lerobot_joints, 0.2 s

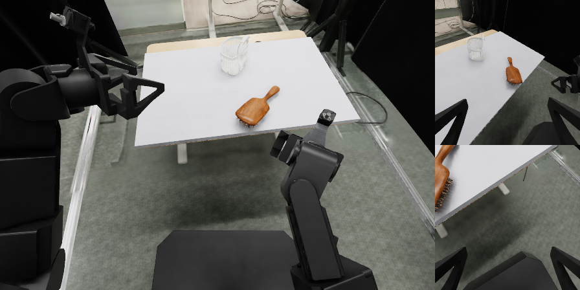R joints 6 -5 15 -114 24 -39 78, 447 -188 115, 52 -29 -80, -49 -87 0, 99. L joints 10 -26 3 120 61 -15 -69, 507 172 313, 61 -69 -40, -68 -71 19, 99. Torso joints 120. Base. Camera 217 25 572, 49 2 -87, 0 -100 -2
{"right_j1.pos": 6.1, "right_j2.pos": -5.5, "right_j3.pos": 15.4, "right_j4.pos": -113.8, "right_j5.pos": 23.8, "right_j6.pos": -38.9, "right_j7.pos": 78.4, "right_grip.pos": 99, "left_j1.pos": 10.1, "left_j2.pos": -26.0, "left_j3.pos": 2.8, "left_j4.pos": 120.3, "left_j5.pos": 60.7, "left_j6.pos": -15.5, "left_j7.pos": -68.8, "left_grip.pos": 99, "t1.pos": 120.0, "forward.pos": 0.0, "left.pos": 0.0, "turn_left.pos": 0.0}

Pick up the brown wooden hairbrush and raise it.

{"right_j1.pos": 6.1, "right_j2.pos": -5.5, "right_j3.pos": 15.4, "right_j4.pos": -113.7, "right_j5.pos": 23.8, "right_j6.pos": -38.8, "right_j7.pos": 78.4, "right_grip.pos": 99, "left_j1.pos": 10.1, "left_j2.pos": -26.0, "left_j3.pos": 2.8, "left_j4.pos": 120.3, "left_j5.pos": 60.7, "left_j6.pos": -15.5, "left_j7.pos": -68.8, "left_grip.pos": 99, "t1.pos": 120.0, "forward.pos": 8.8, "left.pos": 5.0, "turn_left.pos": -0.3}
